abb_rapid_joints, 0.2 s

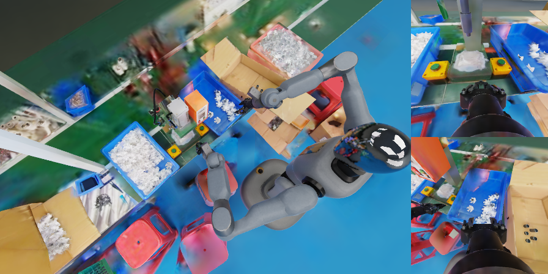R joints -137 -62 102 101 146 -25 54, 545 15 170, 43 20 -88, 35 -93 -4, 61. L joints -17 -22 78 -100 -101 15 -27, 566 327 15, 64 -7 -77, -12 -99 0, 18. Camera 261 526 1373, 22 -19 -96, -65 -76 0
T_ROB_R: MoveAbsJ [-137.2,-62.2,102.0,101.1,146.2,-24.8,53.6], vmax, fine, tool0;
T_ROB_R: g_MoveTo 60.6;
T_ROB_L: MoveAbsJ [-16.8,-21.6,77.8,-100.3,-101.0,15.0,-26.5], vmax, fine, tool0;
T_ROB_L: g_MoveTo 17.8;

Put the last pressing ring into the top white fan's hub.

T_ROB_R: MoveAbsJ [-135.0,-49.2,100.5,116.9,139.0,-20.9,53.4], vmax, fine, tool0;
T_ROB_R: g_MoveTo 82.4;
T_ROB_L: g_MoveTo 0.0;
